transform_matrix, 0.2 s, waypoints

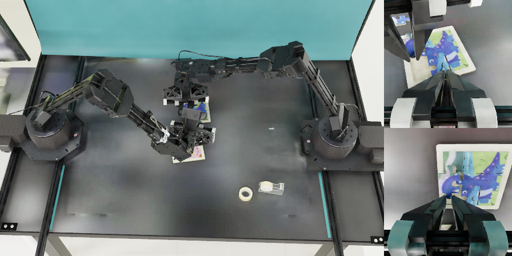R 123 22 34, 0 2 -100, 12 -99 -2, 6. L 86 -17 16, 89 -19 -42, -19 -98 3, 0. Camera -773 -23 1254, 56 1 -83, 3 -100 0
right matrix: 0.993 0.121 0.000 0.123 0.121 -0.992 0.016 0.022 0.001 -0.015 -1.000 0.034; gripper: 0.006
left matrix: 0.419 -0.191 0.887 0.086 -0.056 -0.981 -0.185 -0.017 0.906 0.028 -0.422 0.016; gripper: 0.000

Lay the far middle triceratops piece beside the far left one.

right matrix: 0.994 0.106 -0.009 0.165 0.105 -0.994 -0.020 0.034 -0.011 0.019 -1.000 0.048; gripper: 0.000
left matrix: 0.435 -0.189 0.880 0.084 -0.083 -0.982 -0.170 -0.010 0.897 0.001 -0.443 0.004
